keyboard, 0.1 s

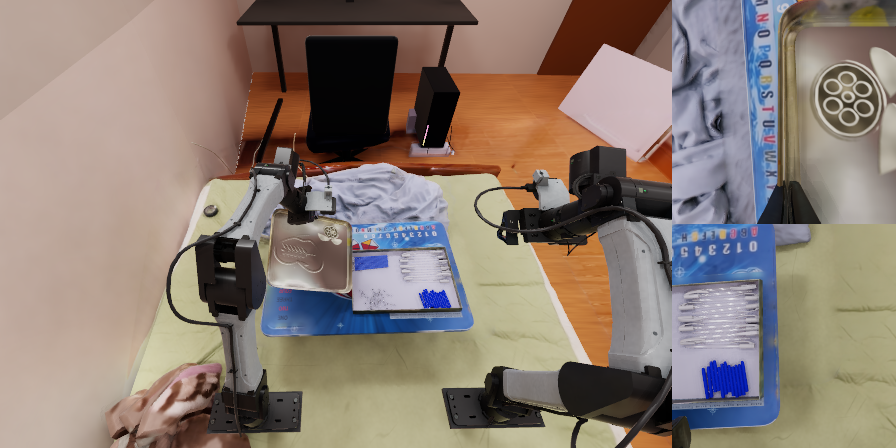R 396 492 387, 1 88 48, 100 0 -2, 98. L -73 626 565, 39 87 30, -1 33 -94, 2. Camera 804, -1 76 65, 100 2 0

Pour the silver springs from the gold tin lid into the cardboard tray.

L> a13 f20 s6 k3 l4 x2
